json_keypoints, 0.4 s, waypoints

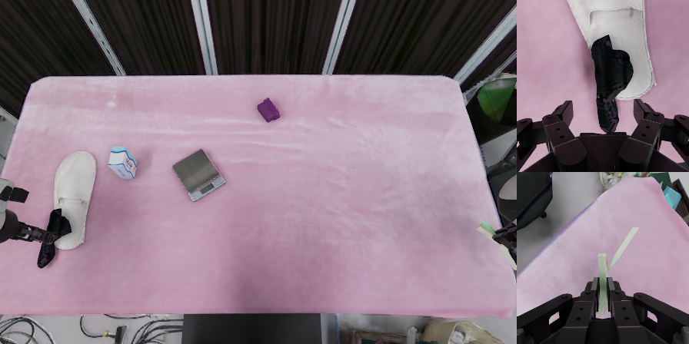R 399 -556 130, 0 0 -100, -80 59 0, 9. L 335 534 73, 0 -1 -100, -9 -100 1, 70. Camera 220 -14 861, 38 2 -93, 7 -100 0
{"right": {"points": [398.9, -555.9, 249.7, 410.1, -564.6, 129.6, 387.1, -547.6, 129.7]}, "left": {"points": [335.1, 534.4, 193.5, 331.0, 489.2, 73.7, 339.4, 578.3, 73.2]}}

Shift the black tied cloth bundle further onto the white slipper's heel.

{"right": {"points": [399.0, -555.9, 249.8, 406.7, -562.1, 129.8, 390.7, -550.2, 129.8]}, "left": {"points": [319.6, 529.9, 154.7, 317.7, 493.2, 34.9, 320.2, 565.8, 34.6]}}
